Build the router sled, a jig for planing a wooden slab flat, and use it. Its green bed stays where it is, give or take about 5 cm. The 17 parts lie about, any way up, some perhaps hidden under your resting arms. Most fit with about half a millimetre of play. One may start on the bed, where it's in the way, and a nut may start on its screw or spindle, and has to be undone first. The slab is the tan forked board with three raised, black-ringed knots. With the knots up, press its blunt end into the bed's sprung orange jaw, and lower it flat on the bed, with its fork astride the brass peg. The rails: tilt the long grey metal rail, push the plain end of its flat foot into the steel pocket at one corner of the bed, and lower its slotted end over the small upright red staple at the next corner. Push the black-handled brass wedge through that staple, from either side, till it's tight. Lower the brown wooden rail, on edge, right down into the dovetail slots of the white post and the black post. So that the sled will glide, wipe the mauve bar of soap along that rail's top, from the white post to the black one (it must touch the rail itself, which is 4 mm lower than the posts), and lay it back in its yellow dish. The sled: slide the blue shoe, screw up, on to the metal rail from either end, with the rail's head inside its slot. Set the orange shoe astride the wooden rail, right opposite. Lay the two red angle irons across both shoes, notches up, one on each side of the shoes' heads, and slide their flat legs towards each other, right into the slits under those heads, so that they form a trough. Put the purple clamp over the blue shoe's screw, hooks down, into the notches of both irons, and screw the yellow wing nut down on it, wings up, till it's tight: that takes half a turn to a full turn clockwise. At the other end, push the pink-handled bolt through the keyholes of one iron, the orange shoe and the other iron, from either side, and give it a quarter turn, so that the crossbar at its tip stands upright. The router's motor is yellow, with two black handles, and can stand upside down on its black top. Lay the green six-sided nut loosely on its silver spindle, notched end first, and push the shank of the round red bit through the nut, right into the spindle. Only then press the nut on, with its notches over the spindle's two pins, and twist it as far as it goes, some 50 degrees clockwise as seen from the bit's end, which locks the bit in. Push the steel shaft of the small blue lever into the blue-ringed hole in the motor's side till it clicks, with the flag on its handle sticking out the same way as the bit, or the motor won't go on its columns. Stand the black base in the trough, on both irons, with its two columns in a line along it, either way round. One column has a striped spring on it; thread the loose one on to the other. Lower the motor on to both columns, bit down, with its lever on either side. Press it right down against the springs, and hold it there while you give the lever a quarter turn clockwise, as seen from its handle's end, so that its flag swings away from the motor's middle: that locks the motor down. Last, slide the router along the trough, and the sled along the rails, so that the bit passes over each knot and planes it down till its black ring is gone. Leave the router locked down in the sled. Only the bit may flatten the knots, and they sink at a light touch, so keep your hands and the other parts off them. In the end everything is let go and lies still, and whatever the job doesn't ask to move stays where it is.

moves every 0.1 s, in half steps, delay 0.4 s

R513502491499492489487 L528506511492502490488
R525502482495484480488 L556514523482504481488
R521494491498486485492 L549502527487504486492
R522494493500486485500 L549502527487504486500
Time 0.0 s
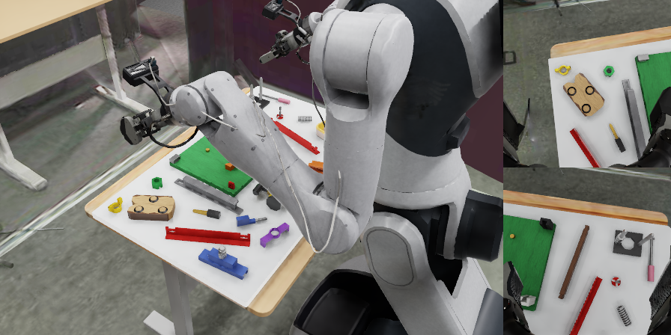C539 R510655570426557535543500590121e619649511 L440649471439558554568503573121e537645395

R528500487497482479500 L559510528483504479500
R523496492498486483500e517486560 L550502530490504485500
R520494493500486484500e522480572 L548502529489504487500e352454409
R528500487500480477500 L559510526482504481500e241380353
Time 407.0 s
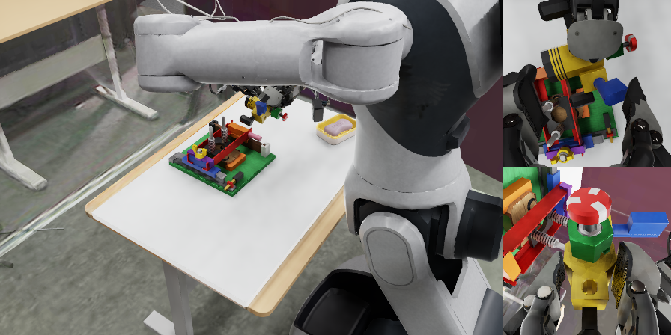C539 R509674525429532437493408462045e597588577 L504659521547574548566507425072e468580417

R501506504555482550490
R500504506565480559490e511508499
R502498515567480559490e283402443
R504502501537486532490e275406437
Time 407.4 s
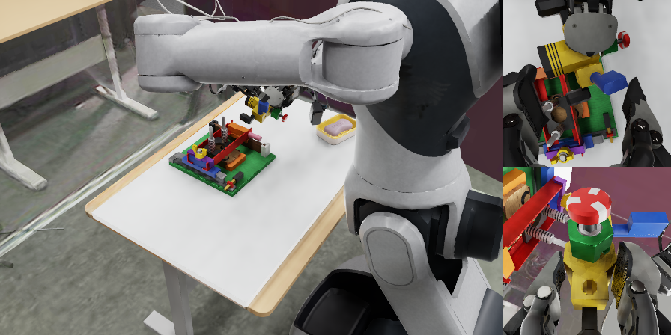C539 R509675526428525435506409458045e598593576 L504659521547574548566507425072e468580417

R511502505558474540490e250412395
R509498521582470557490e302440388
R510492511590464567490e362468402
R510498492578464558490
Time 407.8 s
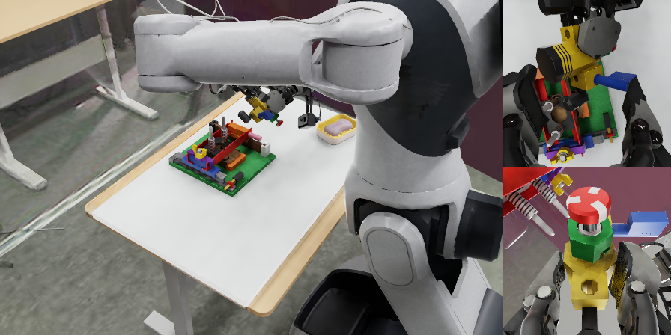C539 R508676525425522437537435433045e589591574 L504659521547574548566507425072e468580417

R508506494540482529490
R504502499511494507490
hold
hold
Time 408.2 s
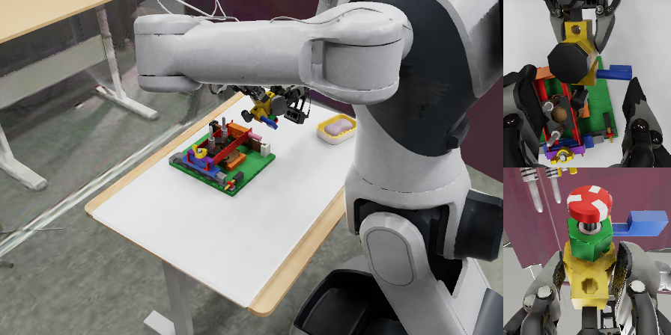C539 R509675527427525437564493423045e558582559 L504659521547574548566507425072e468580417

hold
hold
hold
hold
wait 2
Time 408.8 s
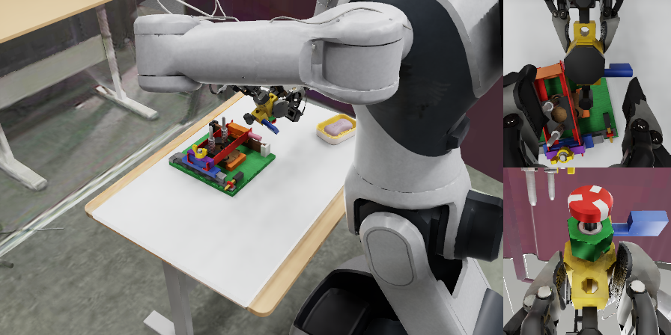C539 R509676527428527436567506426045e556582557 L504659521547574548566507425072e468580418

L508514508501500498486
L515526514501500498486
L514522510501500498490
L511520507
L510520509
L511516507
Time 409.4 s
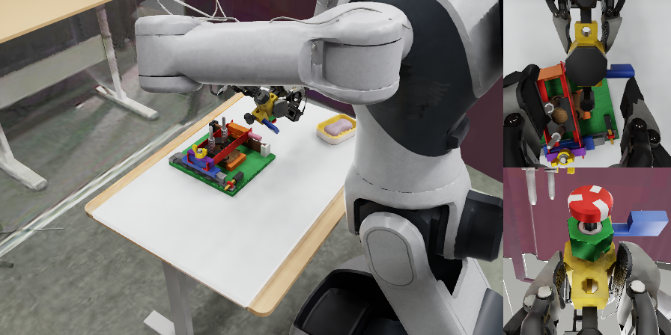C539 R509676527428526436568507427045e556582557 L504660522547573549566507425065e469581418

L509514504
L507514506
L509514504
L507512506
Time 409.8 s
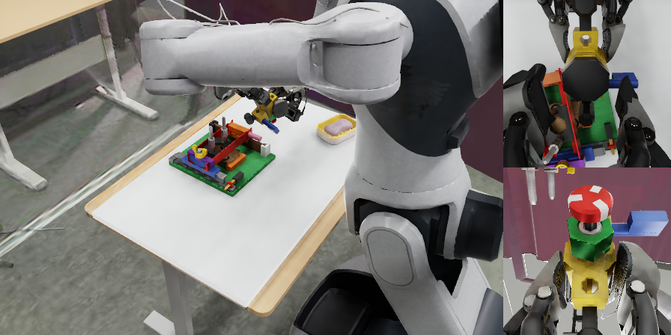C539 R509676527428526436568507427045e556582557 L507664524548573549566507425059e469583421

L507512504
L507512504
L506508502
L504504501498500499460
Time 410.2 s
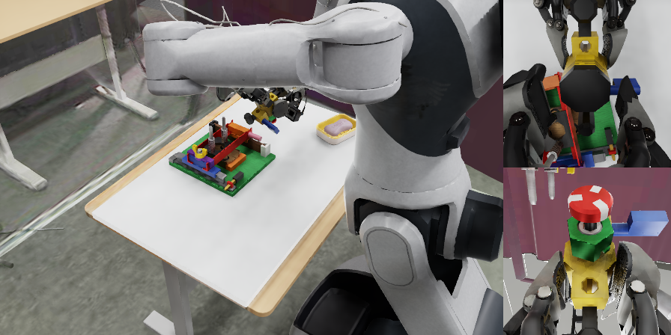C539 R509676527428526436568507427045e556582557 L508666525548573549566507425059e470585423

L500502500498500499460
L501502498500500500460
L498502499500500500460
L499502498500500500460
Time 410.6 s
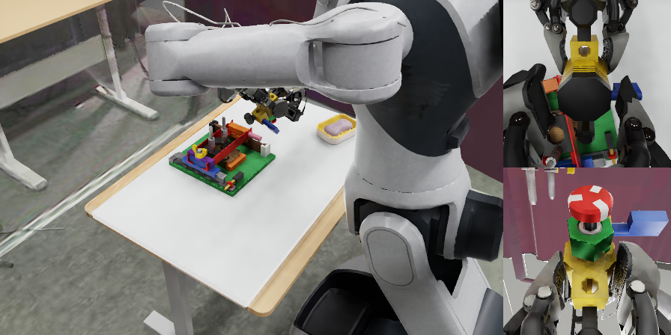C539 R509676527428526436568507427045e556582557 L509668526548573549566507425053e471586424

L501502498500500500460
hold
hold
hold
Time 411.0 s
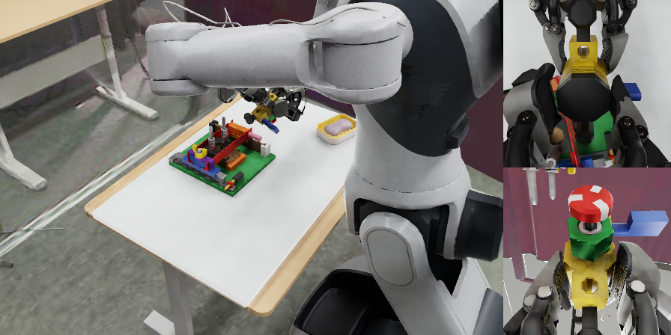C539 R509676527428527436568507427045e556582557 L509668526548573549566507425045e471586425

hold
R501500498500500500514
R501500498500500500511
R500500500500500500509
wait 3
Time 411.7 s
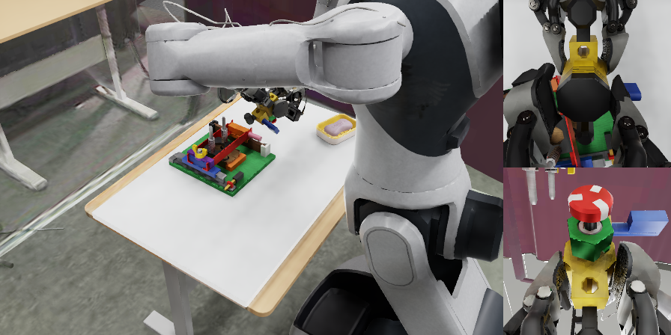C539 R510676527428526436568507427050e556582557 L509668526548573549566507425045e471586425

R516496517
R528492528
R533494531
R520498518
R517498515
R516496517
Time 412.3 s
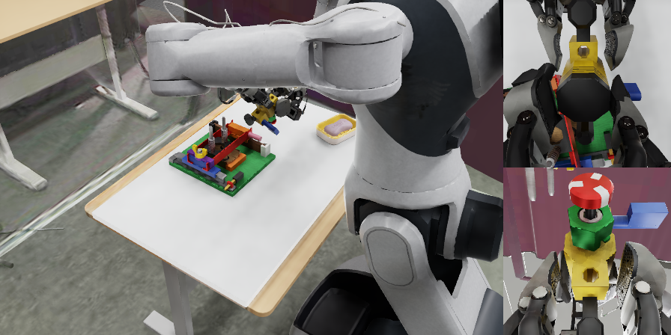C539 R511674528428526436568507427055e556582557 L509668526548573548566507425045e471586425

R516498517
R515496514
R511498513502504499500
R508500510
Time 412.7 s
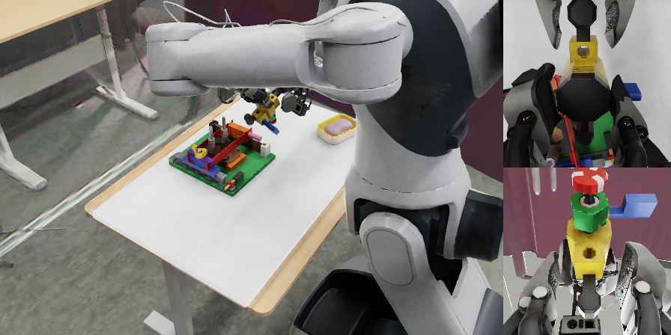C539 R515673532428526436568507427055e556581557 L509668526548573548566507425045e471586425

R503500505
hold
R501502504
R501502502
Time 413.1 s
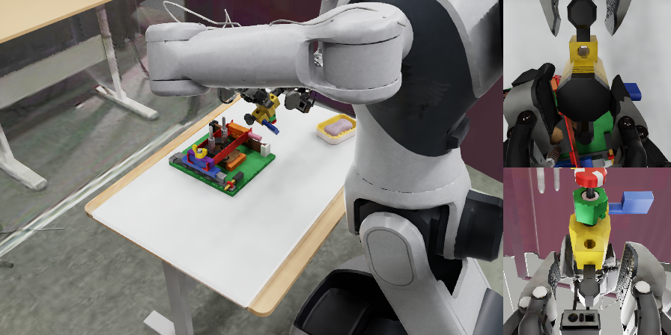C539 R517673534427528437567507426055e557580557 L509668526548573549566507425045e471586425

R501502502
R503502503
R503502503
R501502502
R501502502
R501502502
R501502502
R501502502
R501502502
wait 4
R491506494501512496540 L474482497490494506490
R481510485501522490540 L450466495480488511490
R479506476498522491540 L444460500484490514490
R477504475500522494523 L447460498484490514490
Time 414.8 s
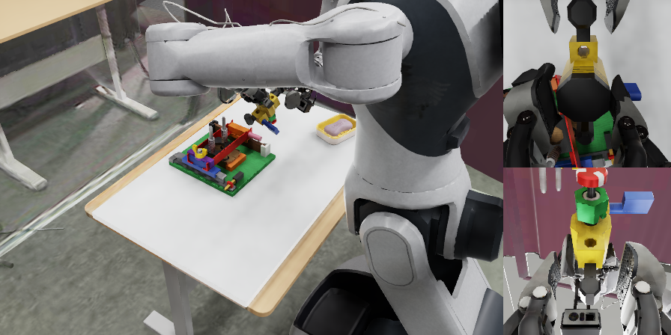C539 R517673534427528438566507426055e557579558 L509668526548573549566507425045e471585425

R476506475500524492511 L443460495480488513490
R478504474498520491500 L445462498484490514490
R477504471498522491500 L440468499481490516490
R472508472498528491500e512494511 L433474495477488517490
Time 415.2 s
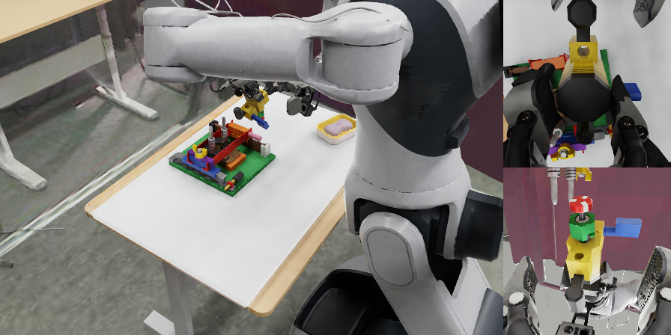C539 R515675533420533450555505417101e556578557 L501663525539582542571503429045e470579426

R479504472498520493500e516498517 L445478498484490514490e506484518
R476502475496524493500 L443498495482488514490e508498523
R469508475499532489500 L437516494478486515490
R480502472497520495500 L455516497485492510490
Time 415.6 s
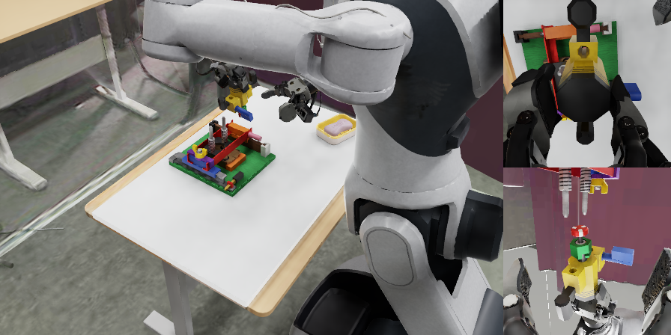C539 R510678529415540465539503408107e555576556 L490656523528590532576500435045e471571428

R481504468498520493500 L482530499495496505490
R474512473499530489500 L496548499
R466508456497532489500 L499564496
R468510456497534487500 L499564496
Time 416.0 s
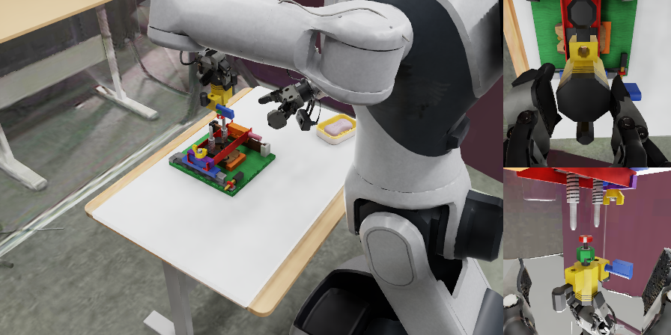C539 R505680526413545481521500402107e557576557 L478655522517596522581499441045e473570433

R468510456497534489500e492540490 L499540496
R466510456497532489500e490546483 L499518496
R465514460497534489500 L498504499
R464512457497534489500 L496504499
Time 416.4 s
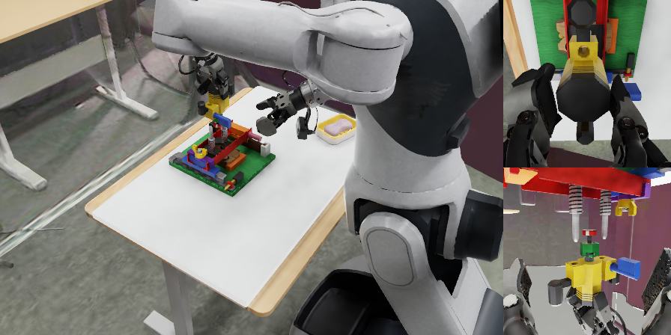C539 R501683522415552501499501400107e555580556 L477663523516596521581500442045e473573436

R466512456497534489500 L499504498
R466510458497536489500e460526434 L499504498
R467510460496532491500e453512426 L499504498
R463502459499524496500 L499504498
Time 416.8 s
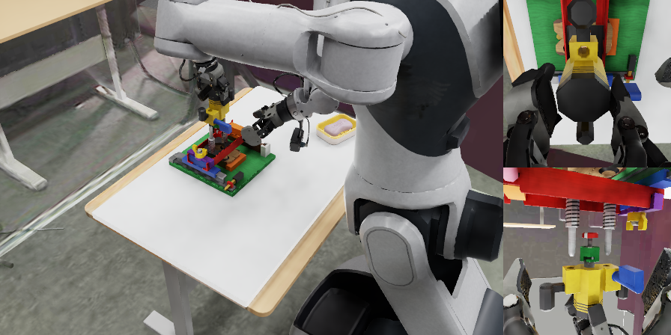C539 R495686517424561523473503404107e553588552 L477666523516596521581499442045e474575436

R473502470501520496500 L499504498
R485502479499510498500e475488454 L499504498
R488502484499508498500e473474454 L499504498
R482496489502508499500
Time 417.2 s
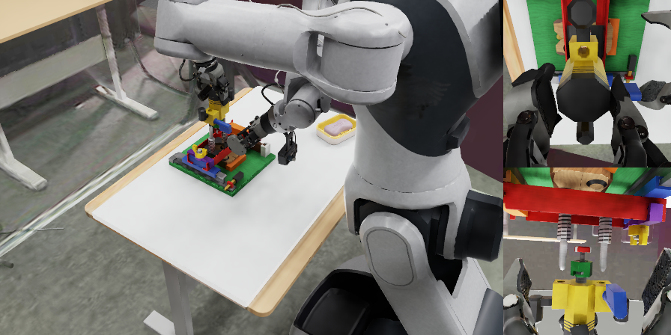C539 R490689511437567540451505413107e547593541 L477666523516596521581499442045e474575436

R481498485501510498500
R485502486501510496500e484490459
R486502484501512498500e483486454
R481496485502510501500
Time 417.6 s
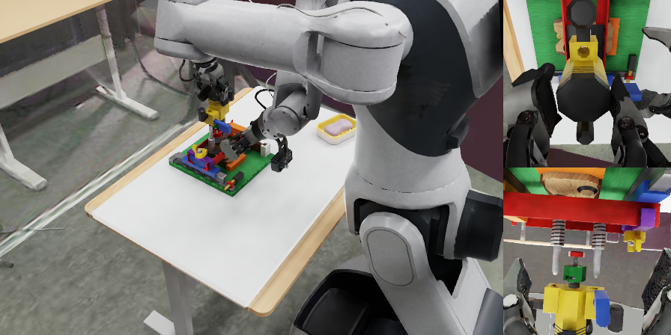C539 R488690508444569545443507418107e542593533 L477667522516597521581499442045e474575436

R486496490
R494498492
R499500496
R499498496
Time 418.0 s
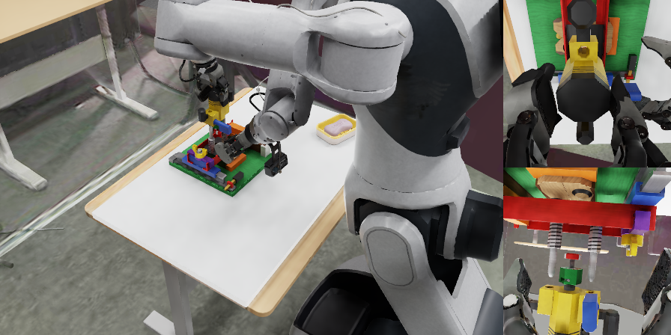C539 R486691506450571550436509424107e540592526 L477667522516597521581499442045e474575436

R497498497e498492493
R497498497
R497496497
R497498497
R497498497
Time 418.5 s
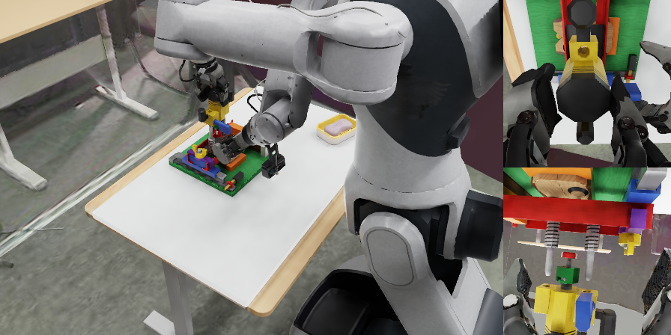C539 R485691505451571551435509425107e539592524 L477667522516597521581499442045e474575436

hold
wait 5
L500506500
L500512500
L500514500
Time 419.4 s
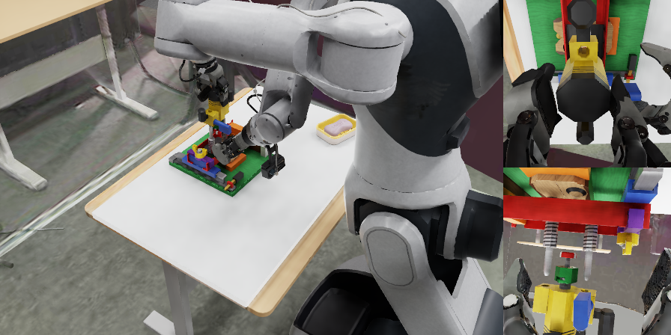C539 R485691505451571551435509425107e539592523 L477667522516597521581499442045e474575436

L502508501
L502504501
L501500502
hold
hold
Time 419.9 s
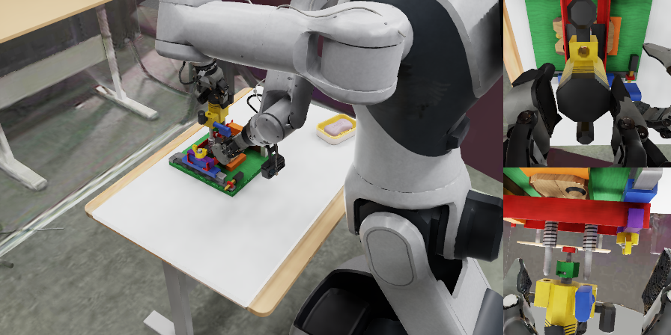C539 R484691505451570551435509425107e539592523 L477669522515597521582499442045e474576437

hold
hold
L502502501499502498490
L504504501
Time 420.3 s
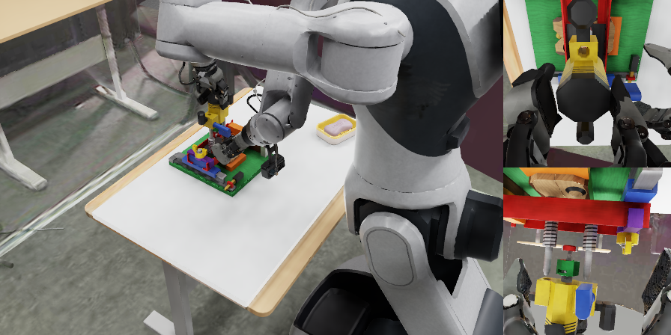C539 R484691505451570551435509425107e539592523 L477669522515597521582500442045e474577437

hold
hold
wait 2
L500504500
L500508500
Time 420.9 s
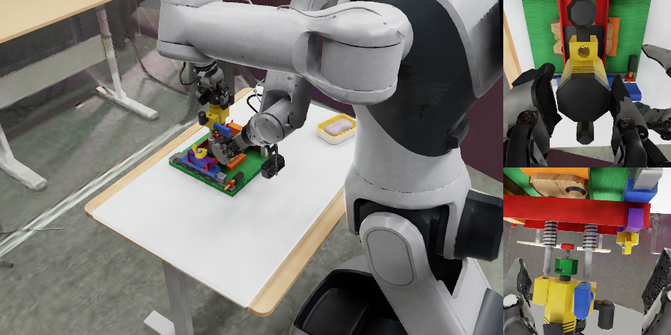C539 R484691505451570551435509425107e539592523 L477670522516597520581498441045e474577438

L498510499
L498510499
L500510500
L500510500
L500510500
L500510500
L500506500
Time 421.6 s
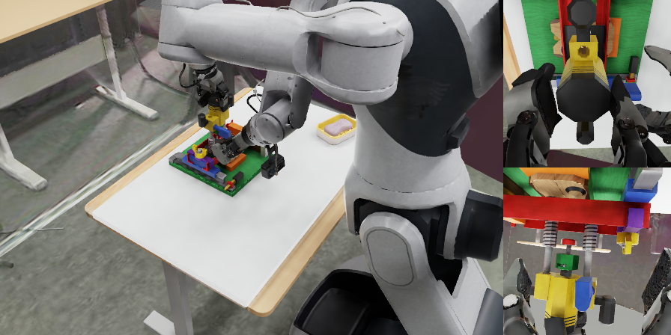C539 R484691505451570551435509425107e539592523 L477671522516597520581498442045e475578438

hold
hold
hold
L500506500
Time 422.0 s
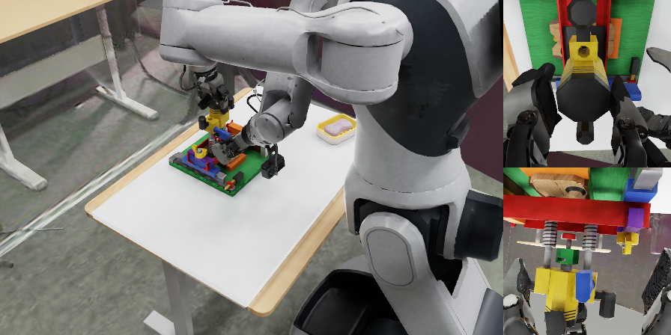C539 R484691505451570551435509425107e539592523 L477673522516597520581498442045e475579438

L500512500
L501514498
L501514498
L500514500
L500512500
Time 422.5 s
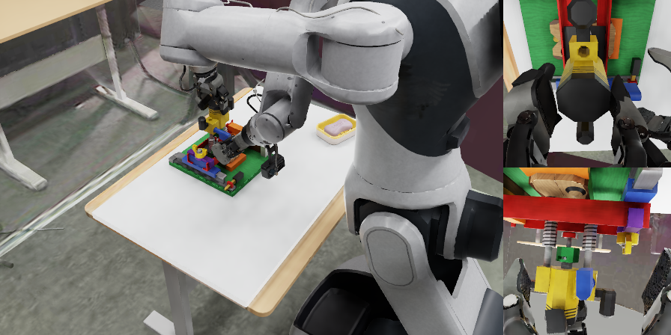C539 R484691505451570551435509425107e539592523 L477674522516597520581498441045e475580438

L500512500
L501514498
L501510498
hold
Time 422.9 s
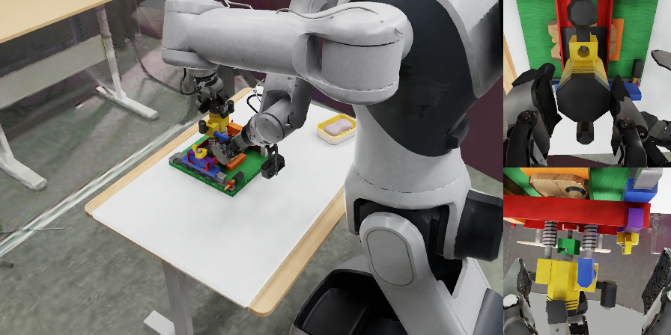C539 R484691505451570551435509425107e539592523 L477677522516597520581498441045e475581439

hold
hold
L500508500
L500518500
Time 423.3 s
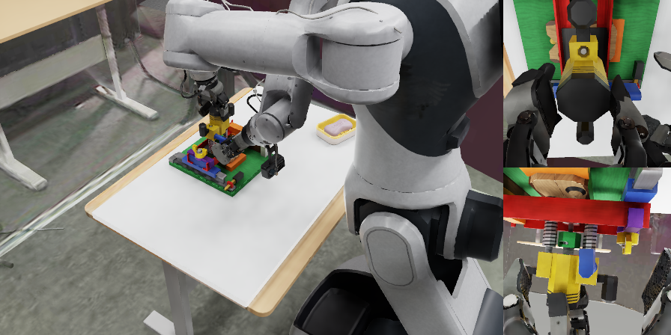C539 R484691505451570551435509425107e539592523 L477679522517597520581498441045e476582439

L500522500
L501520498
L501514498
L501514498
L501516498
